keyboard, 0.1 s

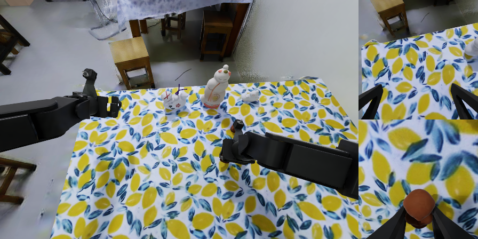R 171 565 176, -22 97 10, 97 23 -10, 34. L -258 460 337, 11 74 66, 99 -1 -16, 96. Base. Camera 622, 0 86 50, 100 0 0

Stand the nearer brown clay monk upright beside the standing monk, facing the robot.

R> a6 r1 w7 i3 q2 x34
